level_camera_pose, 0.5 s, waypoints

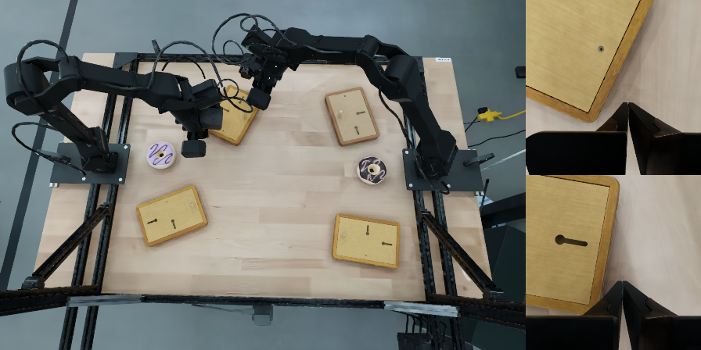R -20 848 543, -35 93 10, 30 1 95, 0. L -177 851 390, 19 98 -1, -3 0 -100, 0. Camera 884, -1 95 30, 100 1 0
R495712386465593510530501595000 L456713348519598499497500400000

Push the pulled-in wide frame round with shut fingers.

R495715383466594510530501595000 L456716351519598499498499400000
